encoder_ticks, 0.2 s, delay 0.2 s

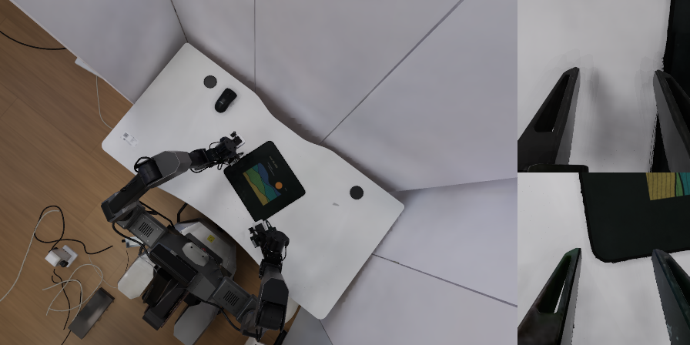R joints 25 109 -29 -31 18 -34, 290 -132 73, 33 56 -76, 88 -47 4, 47. L joints -24 133 -74 -11 7 -5, 476 141 38, 57 -15 -81, -26 -97 -1, 48. Camera 345 -74 1369, 8 6 -99, 63 -78 0
2328,3290,1721,1694,2256,1666,47,1780,3559,1203,1924,2130,1991,48

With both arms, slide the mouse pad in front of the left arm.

2378,3420,1607,1739,2279,1618,43,1721,3557,1224,1900,2142,1979,42
